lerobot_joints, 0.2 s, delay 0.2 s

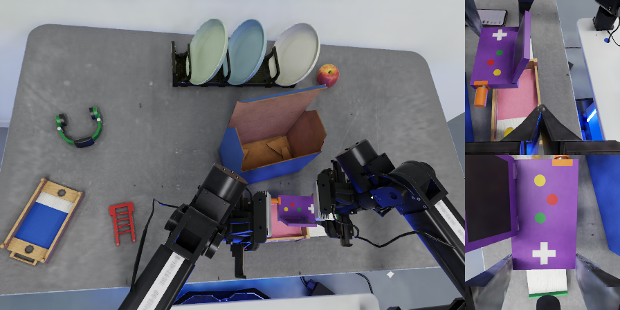R joints 31 99 102 -86 -10 -55, 273 -106 204, 1 21 -98, 100 -7 0, 56. L joints -32 82 79 -57 39 52, 223 33 234, -3 -73 -68, -100 6 -2, 0. Camera 145 206 860, 35 -18 -92, -5 -98 17
{"right_j1.pos": 30.6, "right_j2.pos": 98.6, "right_j3.pos": 102.3, "right_j4.pos": -85.9, "right_j5.pos": -9.8, "right_j6.pos": -54.6, "right_grip.pos": 62, "left_j1.pos": -32.1, "left_j2.pos": 82.2, "left_j3.pos": 78.6, "left_j4.pos": -57.5, "left_j5.pos": 38.5, "left_j6.pos": 51.7, "left_grip.pos": 0}

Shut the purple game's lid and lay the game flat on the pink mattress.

{"right_j1.pos": 30.6, "right_j2.pos": 98.6, "right_j3.pos": 102.3, "right_j4.pos": -85.9, "right_j5.pos": -9.8, "right_j6.pos": -54.6, "right_grip.pos": 17, "left_j1.pos": -33.8, "left_j2.pos": 83.1, "left_j3.pos": 79.6, "left_j4.pos": -56.5, "left_j5.pos": 37.1, "left_j6.pos": 49.7, "left_grip.pos": 0}
